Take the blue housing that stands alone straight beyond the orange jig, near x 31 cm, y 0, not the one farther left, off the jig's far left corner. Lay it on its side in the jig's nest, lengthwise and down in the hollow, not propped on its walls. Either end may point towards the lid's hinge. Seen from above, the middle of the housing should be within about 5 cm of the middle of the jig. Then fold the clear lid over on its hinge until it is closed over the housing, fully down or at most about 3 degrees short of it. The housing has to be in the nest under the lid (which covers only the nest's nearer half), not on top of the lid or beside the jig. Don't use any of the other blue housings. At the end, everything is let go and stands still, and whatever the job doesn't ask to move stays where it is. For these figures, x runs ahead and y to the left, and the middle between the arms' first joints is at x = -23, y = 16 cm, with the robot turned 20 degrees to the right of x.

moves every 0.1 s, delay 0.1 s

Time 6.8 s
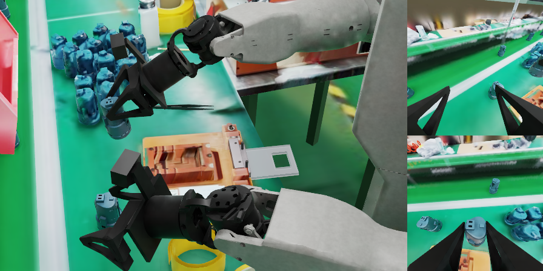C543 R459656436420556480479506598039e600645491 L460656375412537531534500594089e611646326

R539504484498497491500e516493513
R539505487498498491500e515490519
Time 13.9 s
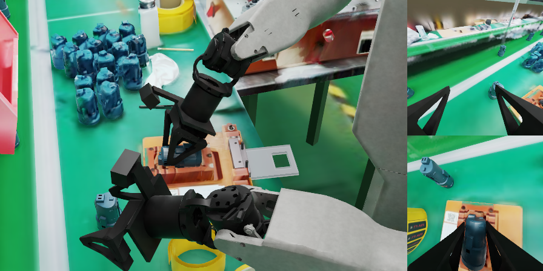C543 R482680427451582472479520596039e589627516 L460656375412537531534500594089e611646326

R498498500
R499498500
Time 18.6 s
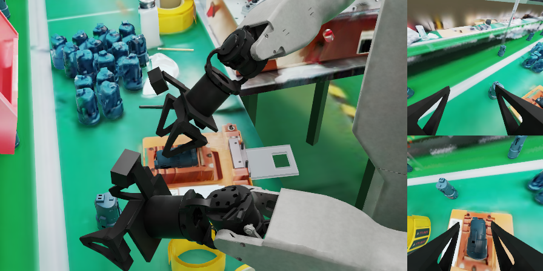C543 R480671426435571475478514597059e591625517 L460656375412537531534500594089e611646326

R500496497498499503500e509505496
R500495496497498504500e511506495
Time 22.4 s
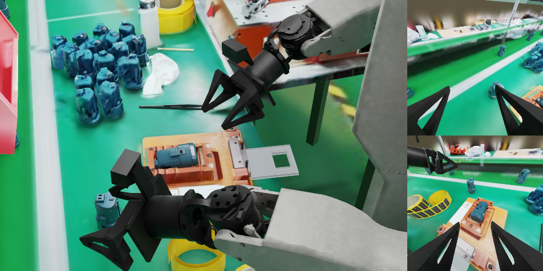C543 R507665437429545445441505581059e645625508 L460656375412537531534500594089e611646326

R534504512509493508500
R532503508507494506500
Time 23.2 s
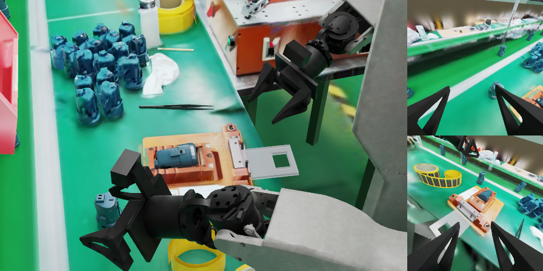C543 R527667445428539442431471566059e655601523 L460656375412537531534500594089e611646326

R529521506512491509500
R523523505511491509500
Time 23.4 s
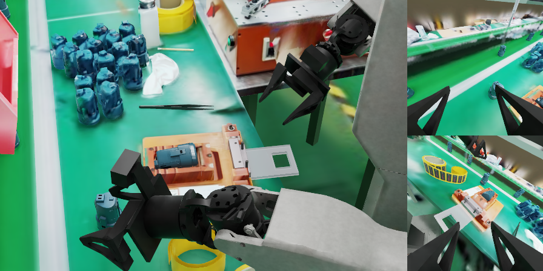C543 R533671447430539440429460558059e656598525 L460656375412537531534500594089e611646326

R520522503511491510500
R516523502511491510500
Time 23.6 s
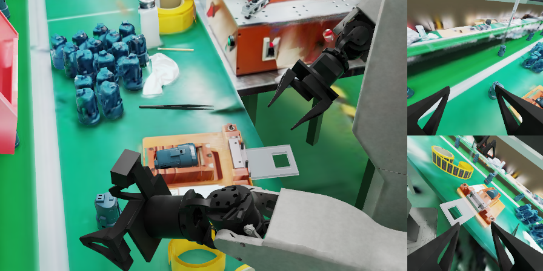C543 R537675447431538438429450549059e657597525 L460656375412537531534500594089e611646326

R513523500510493509500
R508517500506495506500
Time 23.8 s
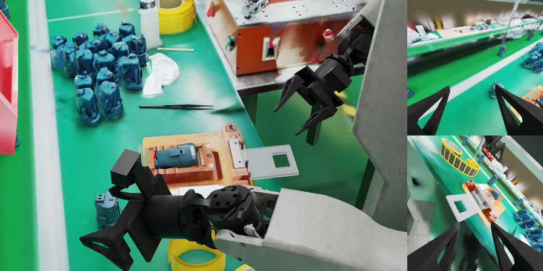C543 R541680448433539437429441540059e657597524 L460656375412537531534500594089e611646326

R502512497503497504500
R499512497503498503500
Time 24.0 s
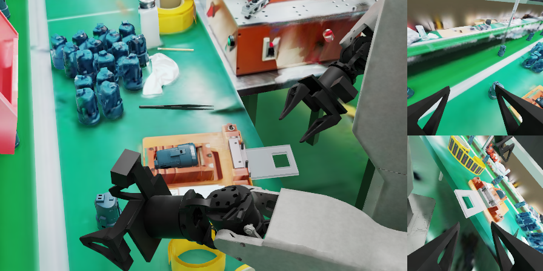C543 R542683447434538436430439537059e658599523 L460656375412537531534500594089e611646326

R496509497503499504500
R496508498502499503500
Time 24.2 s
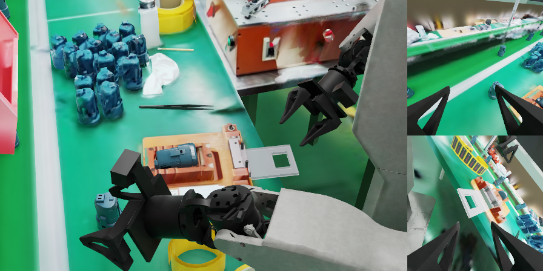C543 R541684446433538436431436535059e658601521 L460656375412537531534500594089e611646326

R498508498502499502500
R498507499502499502500
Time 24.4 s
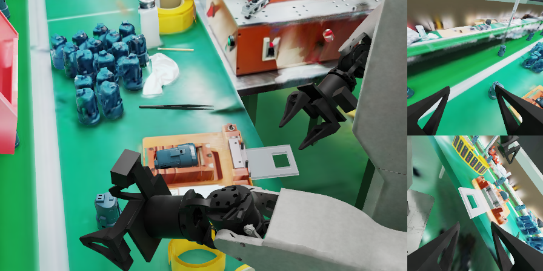C543 R542686446433538436432435533059e658602520 L460656375412537531534500594089e611646326

R498507498502499502500
R498507498501499502500
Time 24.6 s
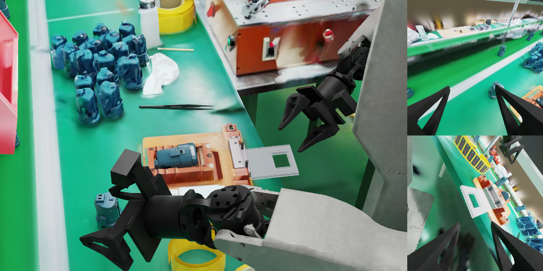C543 R542687445434538436432433531059e658604519 L460656375412537531534500594089e611646326

R498504499
R498501500
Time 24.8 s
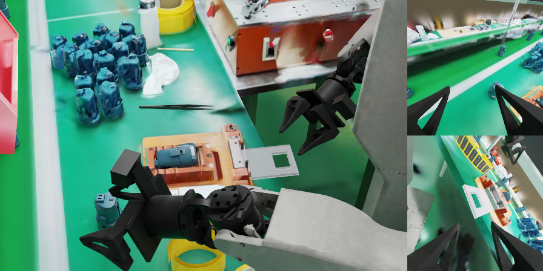C543 R541688445434538435432433530059e658605519 L460656375412537531534500594089e611646326

hold
hold
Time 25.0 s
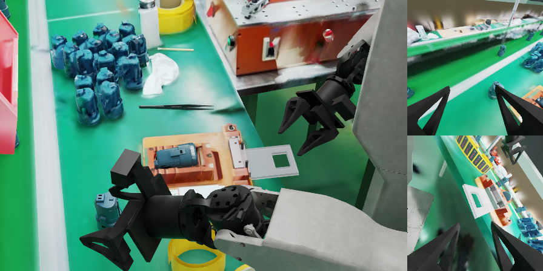C543 R541688445433537435433433531059e658605518 L460656375412537531534500594089e611646326

hold
R491500492
R484501483
R480496479498500499500
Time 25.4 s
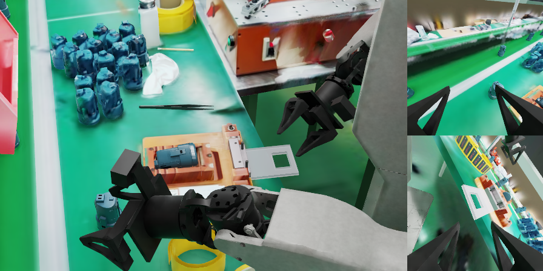C543 R539689442434538435432433530059e657608517 L460656375412537531534500594089e611646326

R480492480496501498500
R488481489491502494495
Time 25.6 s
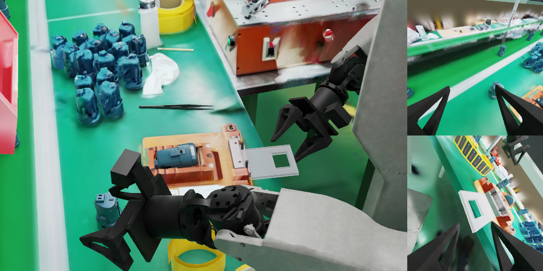C543 R536688437434537435431435532059e656611514 L460656375412537531534500594089e611646326

R496472497486503490495
R498468501485502488495
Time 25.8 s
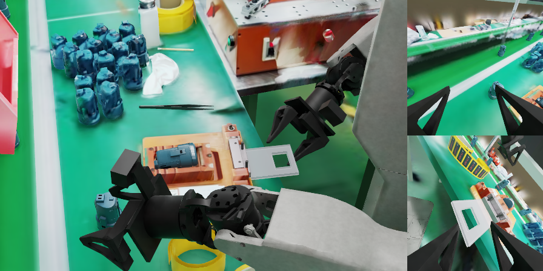C543 R535684436436537432427444539055e656611515 L460656375412537531534500594089e611646326

R495468503486503489500
R491471501486502488495
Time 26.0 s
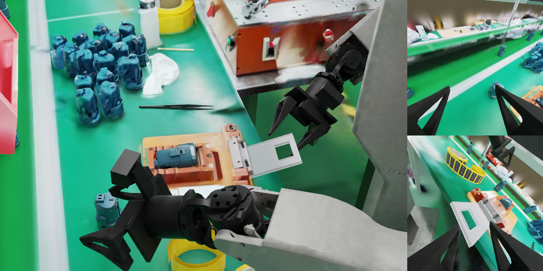C543 R535677436439535429423456545053e655608518 L460656375412537531534500594089e611646326

R487471501486502488495
R481472502487502488495
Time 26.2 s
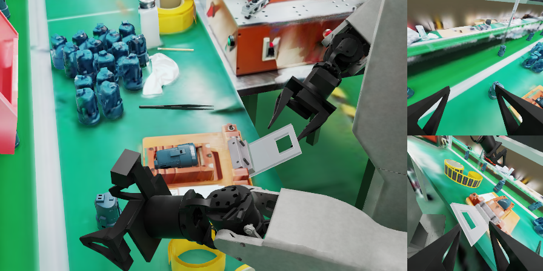C543 R534673435442534426419469549049e653607520 L460656375412537531534500594089e611646326

R477473502487503488495
R473476502488503488495
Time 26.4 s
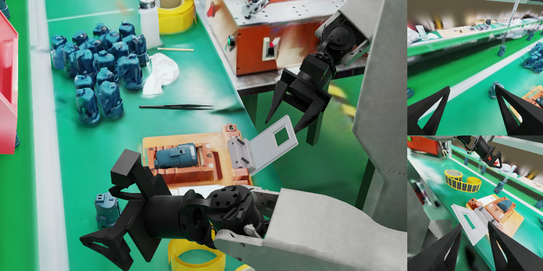C543 R531668435445533424417482552046e651607521 L460656375412537531534500594089e611646326

R471479501488503488495
R471483499487502487495
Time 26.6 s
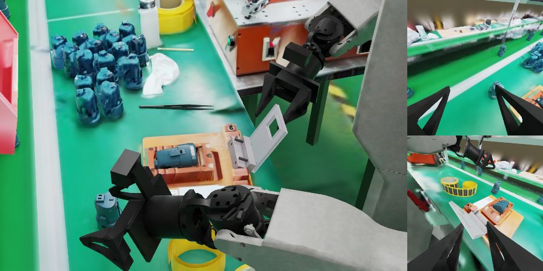C543 R525664435446532422417494555042e648610521 L460656375412537531534500594089e611646326

R470486498487502487495
R468491499488502486500
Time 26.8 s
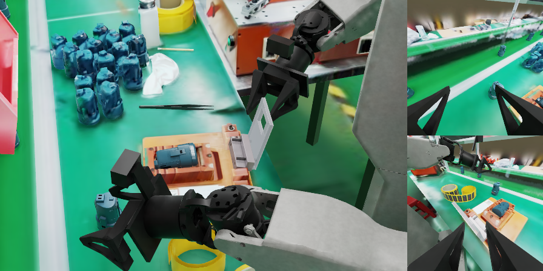C543 R521661434449531420417508556038e644614520 L460656375412537531534500594089e611646326

R468494499488502486500
R467498500488501486500
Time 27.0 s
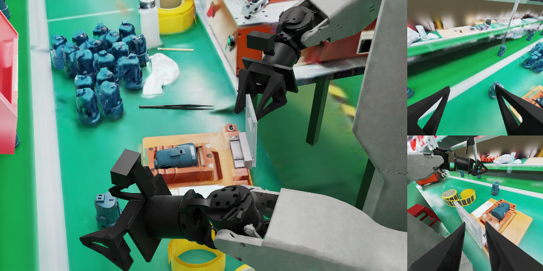C543 R515660434451530418420522556037e640619517 L460656375412537531534500594089e611646326

R468502499488501485500
R469506499488501485500
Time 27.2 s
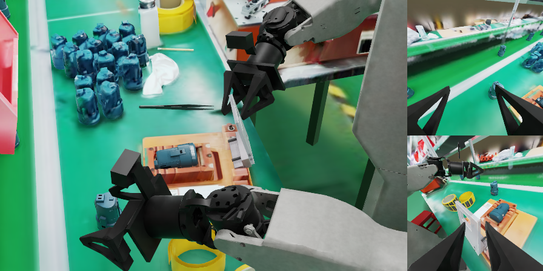C543 R509661434455529416423535553037e635624515 L460656375412537531534500594089e611646326

R470508498488501485500
R481506499493501491500
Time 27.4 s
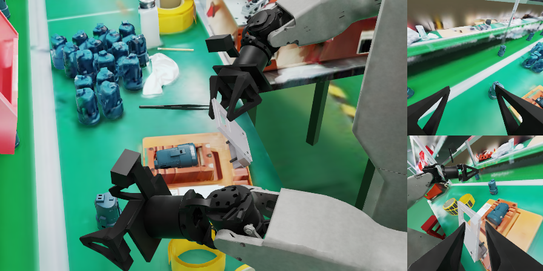C543 R504663433457527414428548551037e630628512 L460656375412537531534500594089e611646326

R484507499495501492500
R487508497493500491500
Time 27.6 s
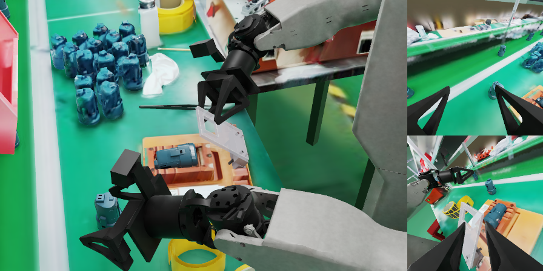C543 R501663433458526413431553550037e626631510 L460656375412537531534500594089e611646326

R485511500493500490500
R489504499496501495500
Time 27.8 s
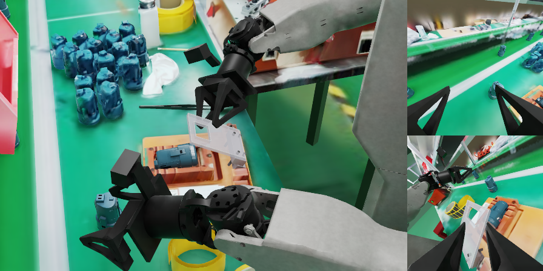C543 R498667433460527412436560548037e624632508 L460656375412537531534500594089e611646326

R493503498497500496500
R495504498496500495500
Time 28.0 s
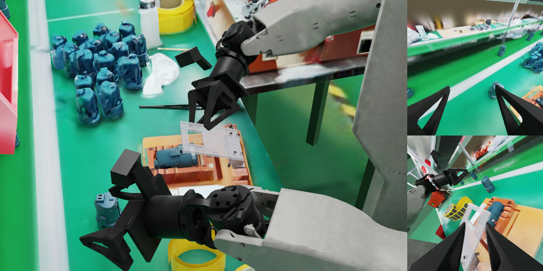C543 R497667433460526412437562547037e622634507 L460656375412537531534500594089e611646326

R494505499496500494500
R493504499496500495500
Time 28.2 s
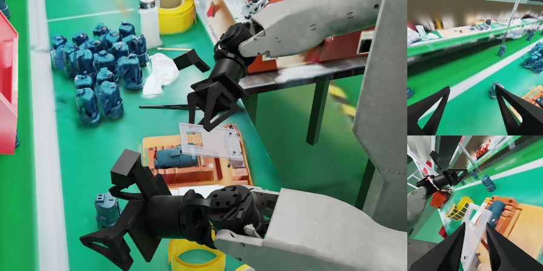C543 R496669433462526411440566545037e621635507 L460656375412537531534500594089e611646326

R494504499496500496500
R494504499497500496500
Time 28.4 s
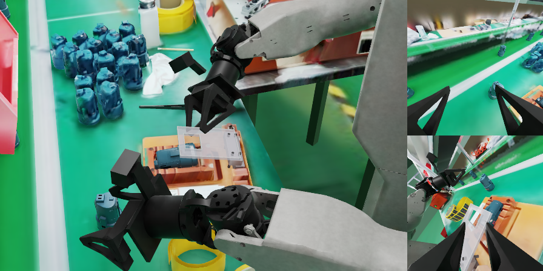C543 R495670433462525411442568544037e619635506 L460656375412537531534500594089e611646326

R495504499497500495500
R497501498497500497500
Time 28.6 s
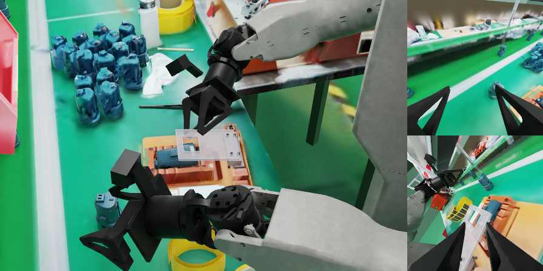C543 R494671433463526411444571543037e618636505 L460656375412537531534500594089e611646326

R498499499
hold
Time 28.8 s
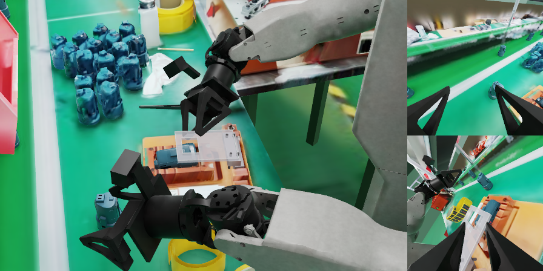C543 R494671433463525411445572543037e618636505 L460656375412537531534500594089e611646326

hold
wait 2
R503500507
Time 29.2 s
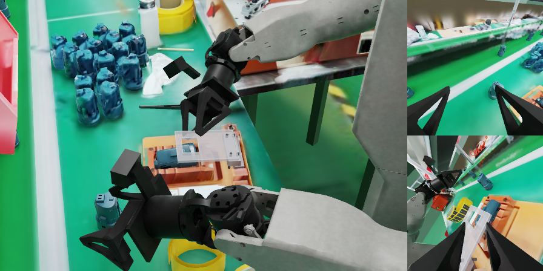C543 R494671433463525410445572543037e618636505 L460656375412537531534500594089e611646326

R505501516
R508500523501500500505
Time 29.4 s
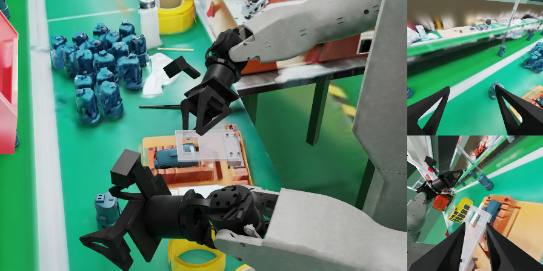C543 R494670433464523409444573540037e618636505 L460656375412537531534500594089e611646326

R509499530502500500505
R511490529501500500523
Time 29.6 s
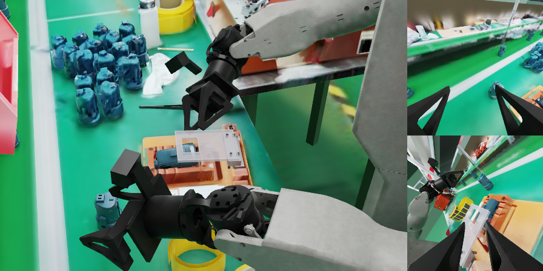C543 R495670439464524410444572541041e619634508 L460656375412537531534500594089e611646326

R512483524500500499520
R513479520501500499531
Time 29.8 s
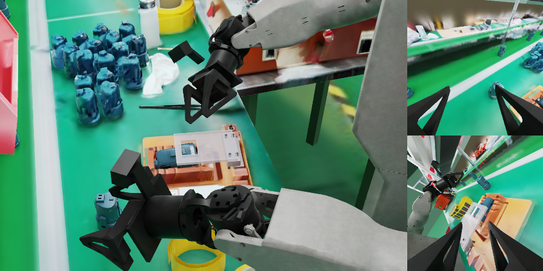C543 R496667444463523410444572542059e621631511 L460656375412537531534500594089e611646326

R513478519501500500521
R509489512501500500512
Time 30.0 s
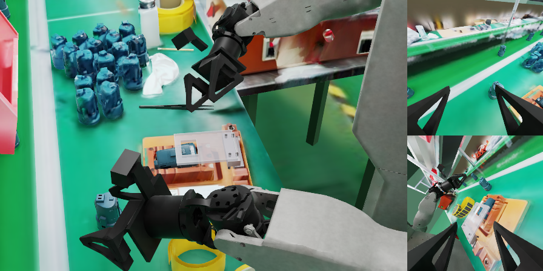C543 R498661448463523410444572542079e623628514 L460656375412537531534500594089e611646326

R506500505
R503504500
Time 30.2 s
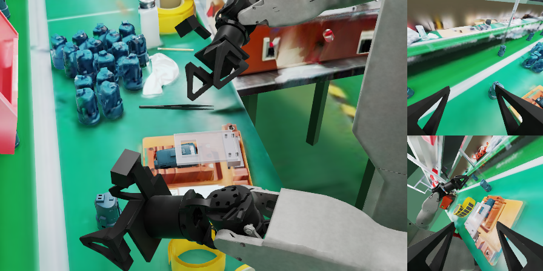C543 R499660450463524410444571543080e624626516 L460656375412537531534500594089e611646326

R502503498
R502502499
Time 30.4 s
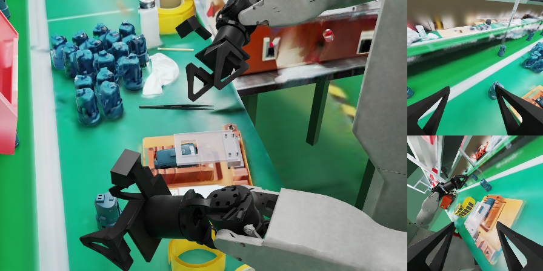C543 R499660450463524410444571542080e624626516 L460656375412537531534500594089e611646326

hold
hold
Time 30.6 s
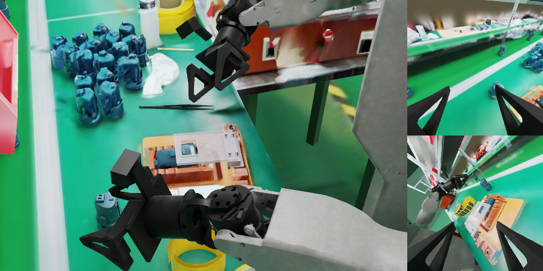C543 R500661449463524410444572542080e624626516 L460656375412537531534500594089e611646326

hold
hold
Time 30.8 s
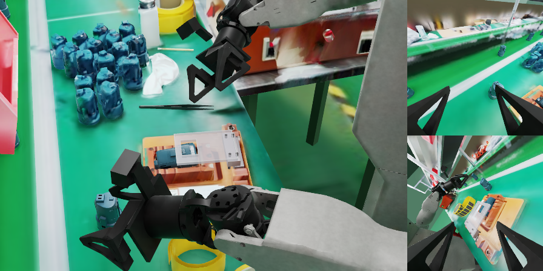C543 R500661449463524410444572542080e624626516 L460656375412537531534500594089e611646326

hold
hold
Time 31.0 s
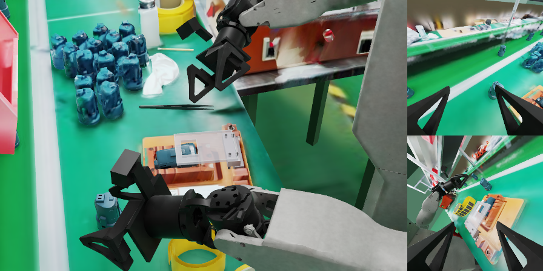C543 R500661449463524410444572542080e624626516 L460656375412537531534500594089e611646326

hold
hold
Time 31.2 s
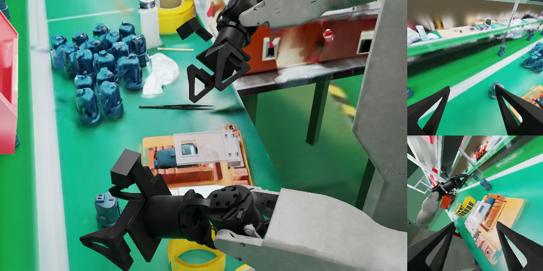C543 R500661449463524410444572542080e624626516 L460656375412537531534500594089e611646326

hold
hold
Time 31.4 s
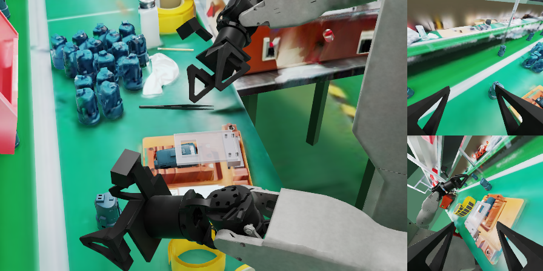C543 R500661449463524410444572542080e624626516 L460656375412537531534500594089e611646326

hold
hold
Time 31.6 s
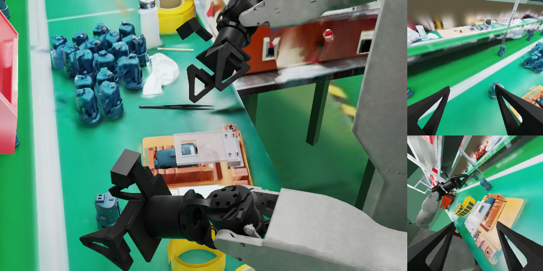C543 R500661449463524410444572542080e624626516 L460656375412537531534500594089e611646326

hold
hold
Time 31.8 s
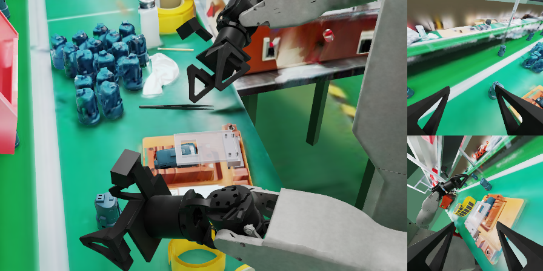C543 R500661449463524410444572542080e624626516 L460656375412537531534500594089e611646326

done
